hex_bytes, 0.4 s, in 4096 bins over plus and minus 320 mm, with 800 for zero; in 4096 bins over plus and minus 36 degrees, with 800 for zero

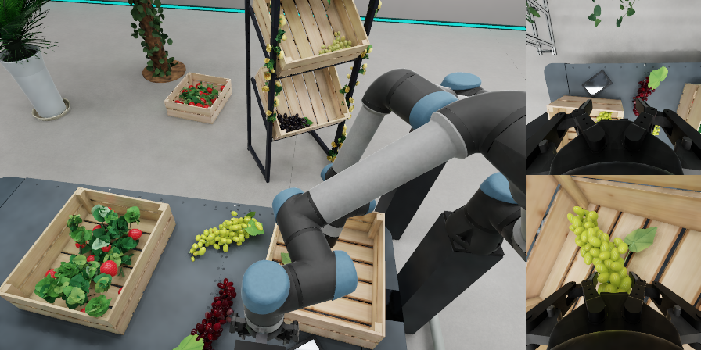R 185 1072 531, -26 90 -36, -23 30 93, 61. L 4 779 211, 0 100 0, -99 0 13, 85. Camera 1123, 0 74 67, 100 0 0

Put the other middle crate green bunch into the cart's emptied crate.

8047FD7A9800803800000800800800800800800017
